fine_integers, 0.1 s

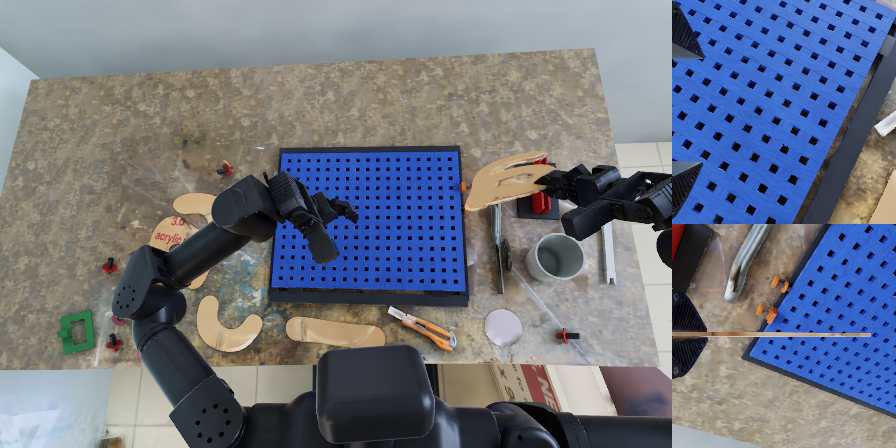R 483 -385 273, 47 37 -80, 72 37 59, 3. L 416 69 180, 2 -32 -95, -44 85 -29, 77. Camera 145 -14 1127, 28 9 -95, 1 -100 -9
48336,-38516,27337,14048,24033,8649,299,41600,6869,17953,6920,-29732,4901,7740

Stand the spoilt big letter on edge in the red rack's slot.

49041,-40485,27056,10813,24216,6671,0,41578,6861,17970,6915,-29733,4879,7810
